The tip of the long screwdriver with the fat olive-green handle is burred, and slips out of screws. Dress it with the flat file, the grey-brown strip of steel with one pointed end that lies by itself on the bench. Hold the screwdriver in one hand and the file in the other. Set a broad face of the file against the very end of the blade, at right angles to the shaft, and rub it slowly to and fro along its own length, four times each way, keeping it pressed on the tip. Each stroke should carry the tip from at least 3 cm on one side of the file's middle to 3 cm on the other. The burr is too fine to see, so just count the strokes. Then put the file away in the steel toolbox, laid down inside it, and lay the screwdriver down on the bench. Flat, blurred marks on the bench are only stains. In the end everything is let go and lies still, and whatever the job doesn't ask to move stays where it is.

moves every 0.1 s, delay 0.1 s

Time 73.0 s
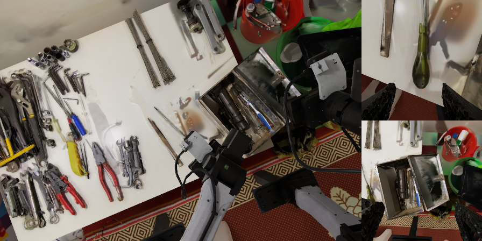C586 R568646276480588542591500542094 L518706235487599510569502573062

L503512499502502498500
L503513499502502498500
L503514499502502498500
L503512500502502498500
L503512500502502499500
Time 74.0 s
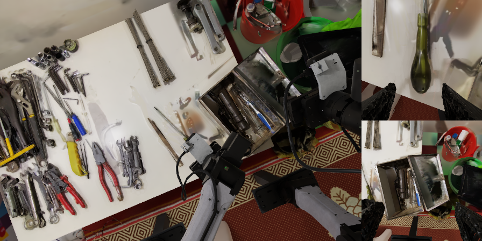C586 R568646276480588542591500542094 L519711234488599511570501571062

L501516500
L501516501
L500515501
L500515501
L500515501
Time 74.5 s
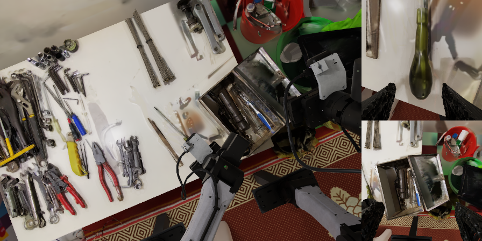C586 R568646276480588542591500542094 L519714234488599511570501571062

L500515501
L500513500
L500510500
L499508500
L499508500
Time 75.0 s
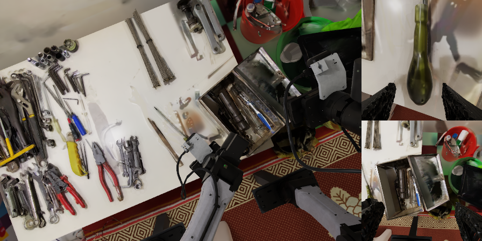C586 R568646276480588542591500542094 L519716234488599511570501571062

L499508500
L499507500
L499506500
L500503501
hold
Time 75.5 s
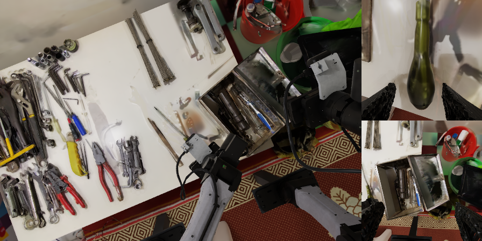C586 R568646276480588542591500542094 L519718233489599511570500571062

hold
hold
hold
hold
L499500499500500500460
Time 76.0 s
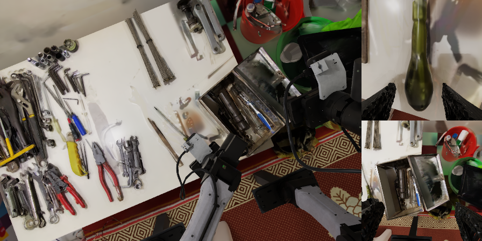C586 R568646276480588542591500542094 L519718234489599512571499571062

L499499500500500500460
L499499500500500500460
L499499500500500500469
L499499500500500500469
L499499500500500500469
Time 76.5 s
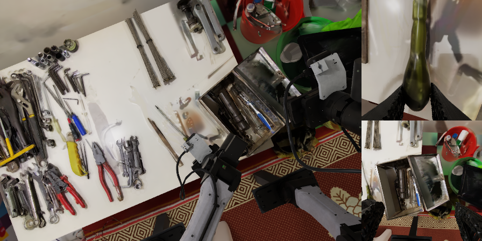C586 R568646276480588542591500542094 L519718234489599512571499570033

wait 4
R492506497499500499460 L497484501503500503490
R484512494498499499460 L495469502506500506490
R478517492497499498467 L493455503508501508490
R476518492498500498487 L483447510511504510490
R476516493500502498493 L473444517513508511490
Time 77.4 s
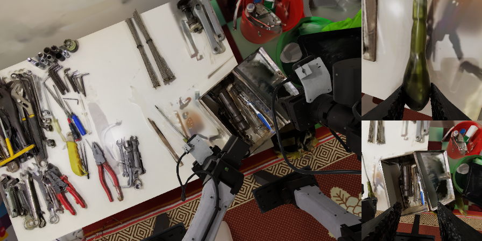C586 R563650274480590538589501546049 L519717233486598512572502569033

R479514495501503499500 L466451518512509512490
R479513495501504499500 L460458519511511513490
R478512495501504499500 L456461522512512514490
R480511495501504499500 L460464521511512513490
R479514495500504499500 L459466520512513514490
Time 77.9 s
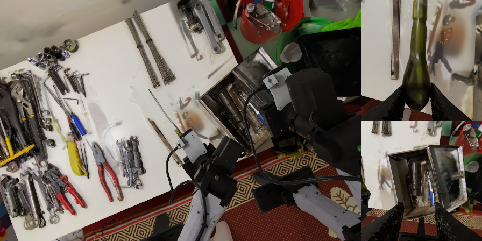C586 R552658269481593532587500549043 L508703239478594527581502559033

R478518496500504498500 L459467522512514514490
R479518497499503498500 L462469522512513513490
R477520497499503497500 L462466527515514513490
R476521497498503497500 L463464529516515513490
R477520497499503497500 L465465527516513512490
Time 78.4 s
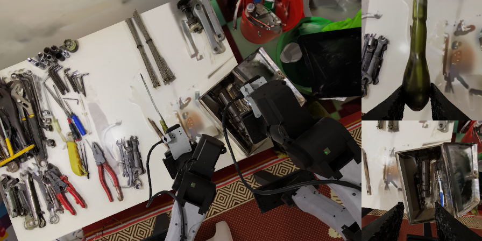C586 R542664266483594530587500550043 L494696243471588537589511545033

R477521496498503497500 L464462530517514512490
R476522496499503497500 L464461531518515513490
R478520496499503497500 L467462530517513512490
R477522495498503497500 L467460531518514512490
R476522495498503497500 L467457533519515512490
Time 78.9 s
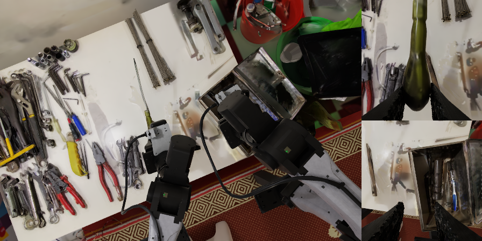C586 R533671263485595526586500551043 L481691248468582548593519531033

R478521495498502497500 L469458531519514510490
R477522495498502497500 L470455533519516510490
R476522494499502497500 L472453535520517510490
R477521494499502497500 L475454533520517509490
R476521494499502497500 L474452533521517510490
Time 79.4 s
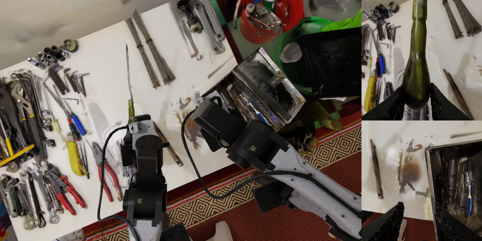C586 R522679259488597521585500552043 L465685256466572560594530517033

R475521495499502497500 L473449534522519510490
R476518496499502498500 L475448533522518510490
R474517495499501498500 L474446534523518511490
R471514496500501499500 L475446535523520512490
R471511496500501500500 L476448535522519511490
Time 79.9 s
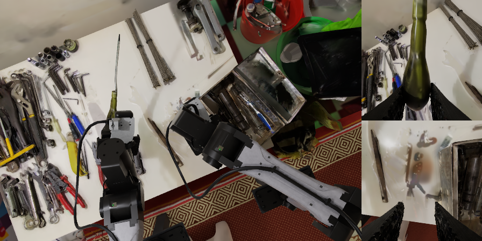C586 R513688255492598516585498553043 L452679262470563572592538505033

R471514494499501499500 L474447536522519512490
R471515493498501499500 L473443538523520513490
R472514493 L474436538524519513490
R481509495 L484437533523515511490
R480510494498501500500 L484436533523516512490
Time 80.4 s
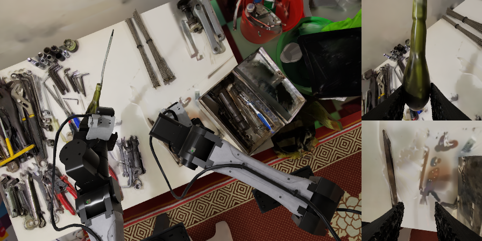C586 R503695253494599514584498554043 L439676268478555580589545493033

R477511493498501499500 L480437532523517513490
R473515491497500499500 L473438532522517513490
R481513491497500498500 L479443525521513512490
R485510492497501499500 L486444523520513511490
R486507493 L490445522519513511490
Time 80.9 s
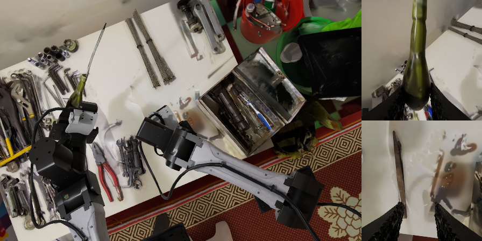C586 R496700252496599512584497555043 L431670274485547587584553487033

R485507492497500499500 L488446522519512511490
R486509491497500499500 L486447519518510510490
R488508492497500499500 L489450517517509509490
R492507492497500498500 L491451516516509509490
R491506493 L492452515516508509490
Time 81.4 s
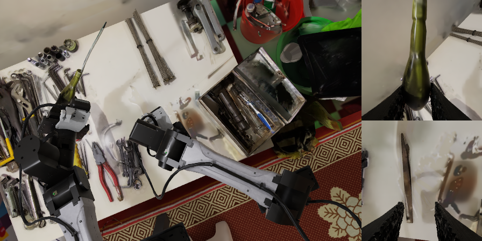C586 R492702251496599511583497555043 L427666278490541590580557483033

R491506493 L491453514516508509490
R492507492497500498500 L490454514516507509490
R494506493497501498500 L491455513515507508490
R497505493497501498500 L494456511514506507490
R499504493498501498500 L496457510514505507490
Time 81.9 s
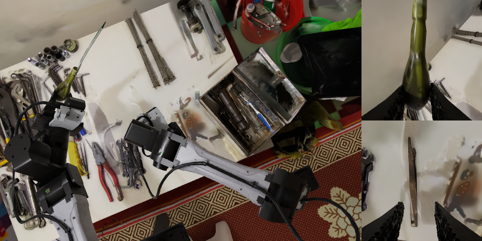C586 R489703250495599511583498555043 L425664280494538592578560480033

R500503493 L497459509513504506490
R500503493 L497460509513504506490
R500503494 L497460509513504506490
R501503495 L497464508512503506490
R502503496 L498474506509502504490
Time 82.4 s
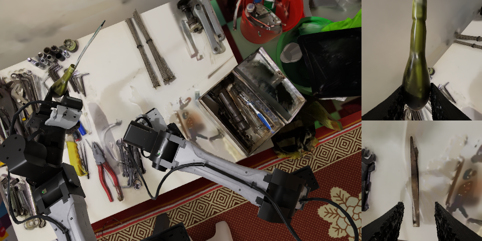C586 R488703250495599511584499555043 L424659281496533594575563482033

R503501497 L499486503505501502490
R503500498 L499494501
R503500498 L498498500
R503500499
R502501500
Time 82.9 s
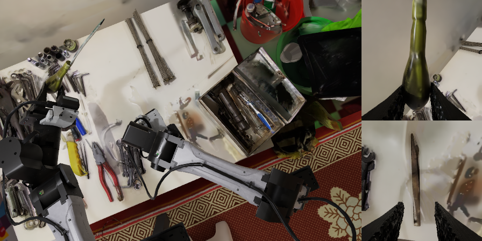C586 R488704249496599510584498555043 L424653282497527596573567484033

hold
hold
hold
R500503499498499499500
R500506498497499498500
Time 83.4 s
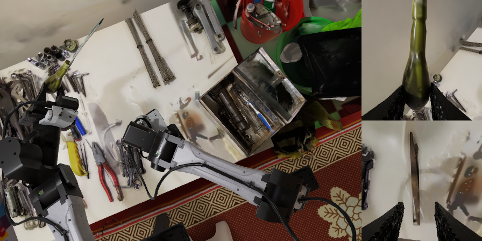C586 R489704249497600509584498555043 L424653282497526596573566484033

R499508497496499497500
R500509497495499497500
R500508497495499497500
R501507497495499497500
R501507498495499497500
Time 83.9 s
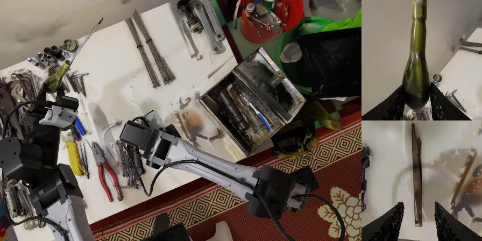C586 R488707247500600504584498555043 L424653282497526596573566484033

R501507498496499497500
R502507499496499498500
R502507499496499498500
R502507499496499498500
R501507500496498498500
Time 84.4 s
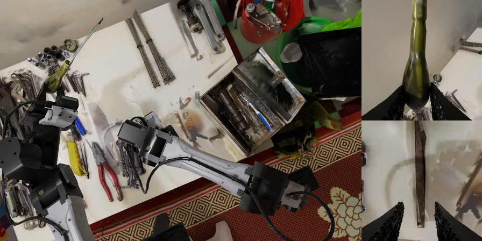C586 R487710246503600499583498555043 L424653282497526596573566484033

R502507500496498497500
R502508500496498497500
R503505500496498497500
R504506500497498498500
R504506501
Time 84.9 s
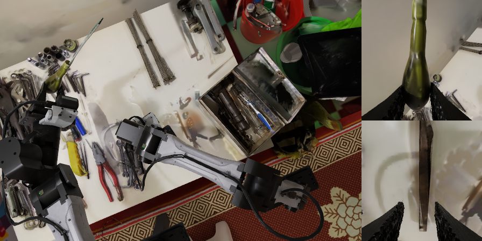C586 R486713245505600496583498556043 L424653282497526596573566484033

R504508502
R504509502
R504510502
R504512502
R504513502
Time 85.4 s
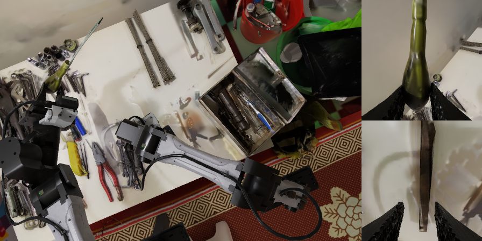C586 R486714245506600495583498556043 L424653282496526596573566485033

R504514502
R503515503
R502515503
R501515503
R501515503
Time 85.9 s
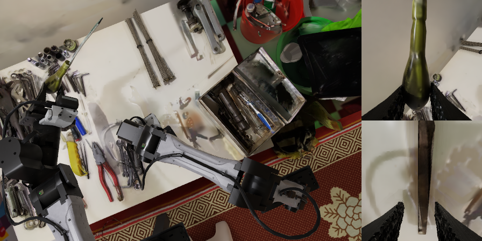C586 R487716245507600494583497556043 L424653282496527596574566484033

R501514503
R501514503
R501514503
R501515503
R500500500500500500500
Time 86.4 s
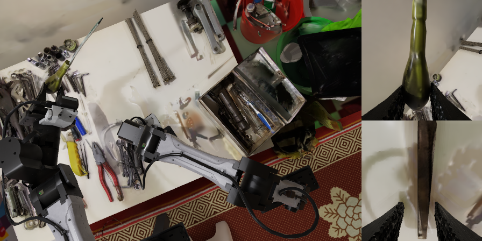C586 R487718245507600494583498556043 L424654282496527596574566484033

hold
R501500501
R501500502
R501500502500500500460
R501500502500500500460
R501500502500500500480
R501500502500500500487
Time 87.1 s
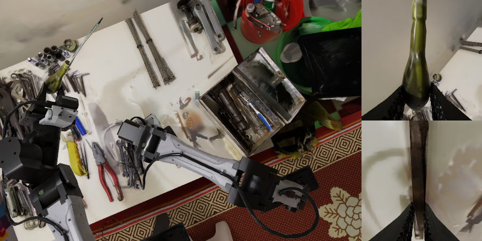C586 R487718245507600494583498556014 L424654282496527596574566484033

R501500502500500500487
R501500502500500500487
R500500501
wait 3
R500485500501499501490 L503499500502502502490
R500470500502499502490 L505498500504505505490
R501461500502499503490 L507498500504506506490
R503456500507497509490 L510497500506509508490
R506451500511494514490 L513497500508512509490
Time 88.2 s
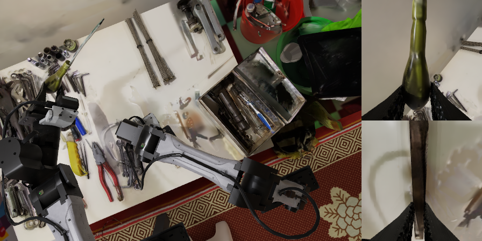C586 R487714245506600494582498557015 L424653282497526597572567484033

R507445499515492520490 L515498499509514510490
R500443502519491524490 L516501499509515511490
R495450504520490526490 L517502499508515511490
R493457506521490526490 L518502499508516512490
R492462507521491527490 L519501498509516512490
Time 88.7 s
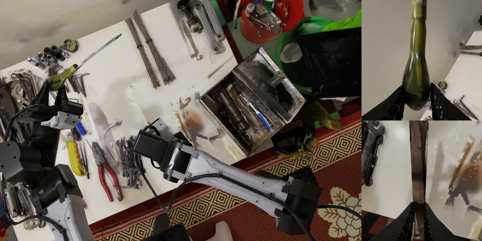C586 R493700242492600504578504562015 L426651283505519598564575482033

R490461508522491528490 L519502497509516511490
R488457508523491529490 L518503496508515511490
R486454509523491530490 L518503496508515511490
R486453509523491531490 L518503496508515511490
R486452508523492531490 L518504496508515511490
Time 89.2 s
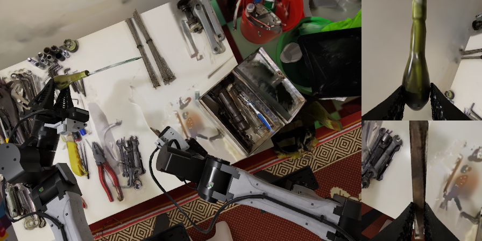C586 R497691240466592520568509573015 L431648284519510598550584481033

R486451508523492531490 L518505496508515511490
R486448507523492532490 L518505495508515511490
R487446507523492533490 L518504495508515511490
R488444506523492533490 L518503494508515511490
R488442506523492534490 L517502494508515511490
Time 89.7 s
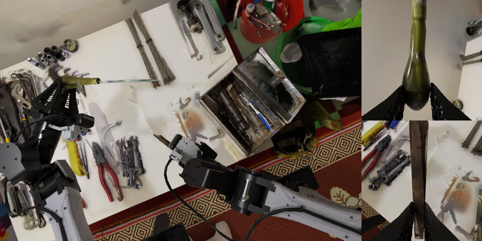C586 R500683240442576530556510582015 L435647284532505594538591482033

R488440505523492534490 L517500495508515512490
R491435504523492535490 L516499495509515512490
R493428503522492535490 L516496495509515512490
R492435503518494530490 L513495495508511510490
R493435503518493530490 L513495495507511510490
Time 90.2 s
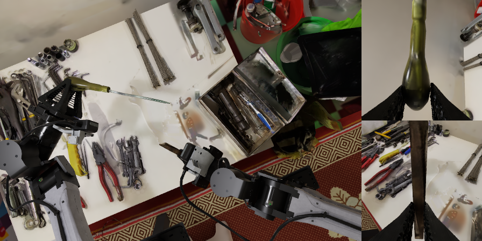C586 R500674240423553536545505589015 L440648283546502589525596485033

R496440504517493530490 L512497496507511509490
R498448504515494527490 L511498497506510508490
R498445504513496524490 L510501497505509506490
R497444504512497522490 L509502496504508505490
R499446504510499520490 L509501497503507505490
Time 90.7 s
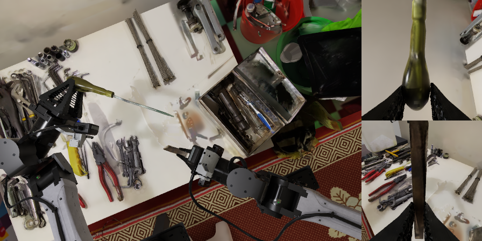C586 R500667241414537536540502592015 L442646283553500585516598490033

R499448504509499519490 L508501497503506504490
R500448504509499519490 L508501497503506504490
R500446505509500519490 L508503498502506503490
R500444504509500520490 L507504498502505503490
R499442504510500520490 L507503498502505503490
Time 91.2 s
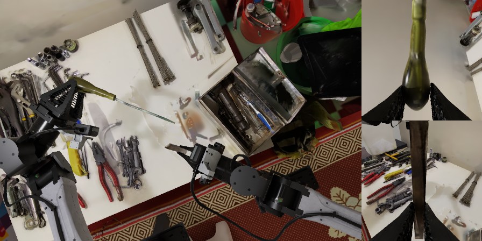C586 R500665243414535537540501592015 L443645283557499582512599492033

R499443504509500520490 L507503498501504502490
R499444503509500519490 L506503499501504502490
R499445502509499519490 L505504499500503501490
R498445501509499519490 L504503499
R499446501508499519490 L502503499
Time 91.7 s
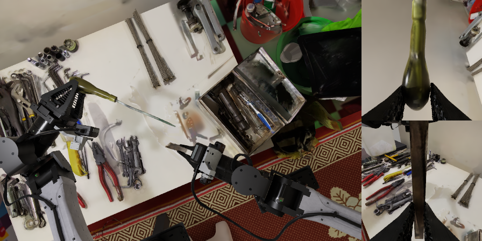C586 R501664243414533538540500592015 L444645282559499581510599493033

R499446501508499519490 L502502499
R498450501508500518490 L501502500
R497461501506500514490 L501502500
R497475501504500510490 L501502500
R497486501503500506490 L501502500
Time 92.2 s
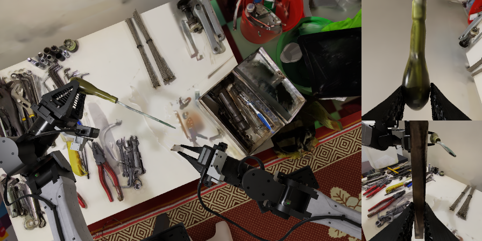C586 R501654244410521539540500592015 L444645282559500580509599494033

R498491500502500504490 L500502500
R499496500 L500502500
L500502500
R500502500 L500502500
R500504500 L500502500
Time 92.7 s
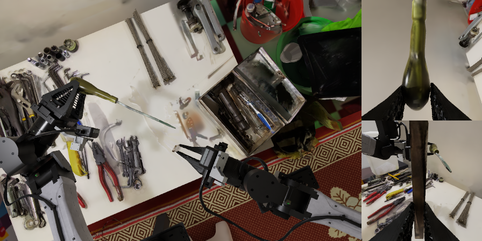C586 R500650244409515539539500592015 L444645282559500580509599494033

R500504500 L500502500
R500504500 L500502500
R500504500 L500502500
R500504500 L500502500
R500504500
R500504500
R500504500
R500504501
R500503501
R500503500
R503494509500503499490
R506485519500505500490
R506479527500508501490
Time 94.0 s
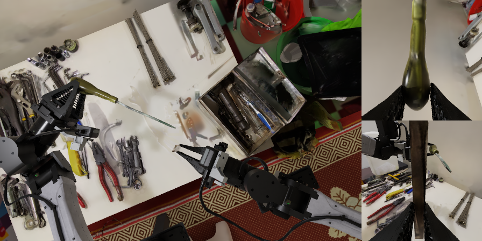C586 R500649245410515540540500591015 L444645282559500580510599493033

R505476530501509503490
R501487518500505501490
R500497510
R499499504
R499497503
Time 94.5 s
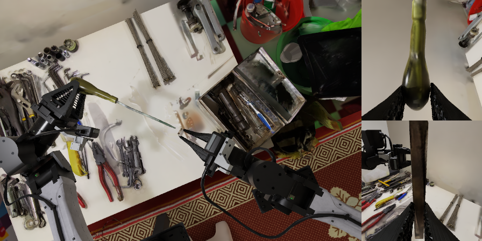C586 R502644252413512547547500588015 L444645282559500580510599493033

R499497503
R500497503
R500499503
R500501502
R500503500
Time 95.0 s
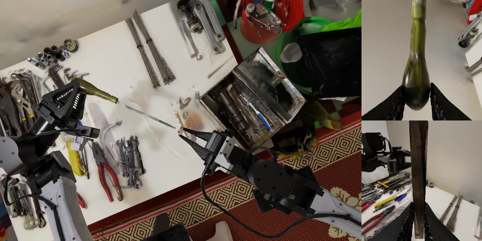C586 R502642253413511548548500588015 L444646282559500580510599493033

R500502500
hold
hold
hold
hold
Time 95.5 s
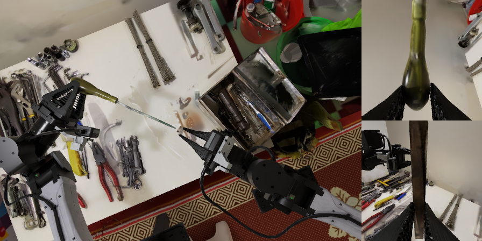C586 R502643253413513548548500588015 L444646282559500580510599493033

R498500501
R496500502
R494497503
R494492503
R495484503502500503490
R495480502502500504490
R496480502502500504490
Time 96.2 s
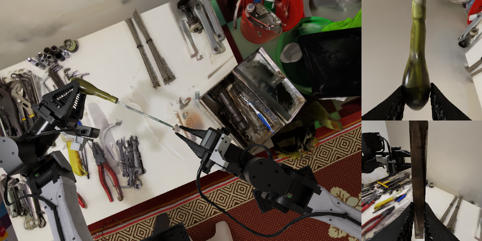C586 R500641254413512548548500588015 L444646282559500580510599493033

R496480502502500503490
R497481502501500503490
R498480501502500503490
R499486501
R499492500 L502500499
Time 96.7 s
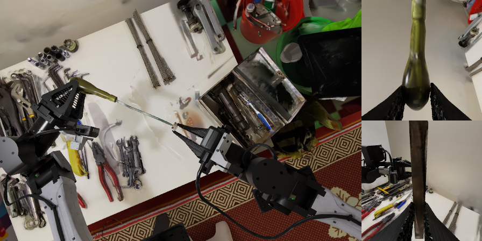C586 R499633255413508548548500588015 L444646282558500581511599492033

R499497500 L502500499
R499498500 L502500499
R499498500 L502500499
R499498500 L502500499
R499498500 L502500499
R499498500 L502500499
R499498500 L502500499
R499498500 L502500499
R499498500 L502500499
R499498500 L502500499
R499497500 L502500499
R499497500 L502500499
R500497500 L503500499
R500496500 L503499499
R500496500 L503499499
R500493499 L503499499
R501490499 L503499499
R501487499501500503490 L503499499
R501484499501500503490 L503499499
R501485499501500503490 L503499499
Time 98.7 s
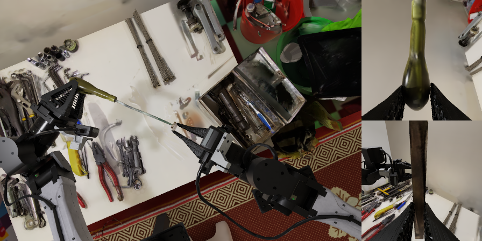C586 R498632255413508548548500588015 L443646282558500581511599492033

R501486499501500503490 L503499499
R501492499 L503499499
R501496499500500501490 L503499499
R501500499 L503499500
R500502499 L503499500
R500503499 L503499500
R501503500 L503499500
R501503500 L503499500
R501503500 L502499500
R500503499 L502498500
R500503499 L502499500
R501503500 L502499500
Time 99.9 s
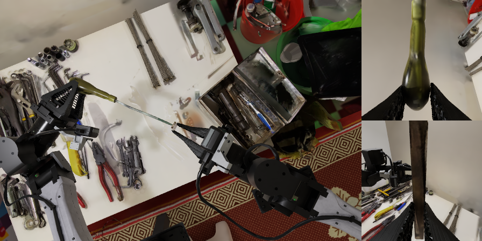C586 R499631255413507548548500588015 L443646282558500581511599492033

R501502500 L502498499
L502498499
L502498499
R501517499499500498490 L502498499
R501532499498500496490 L502498499
R501532500498500496490 L502498499
R501536500497500494490 L502498499
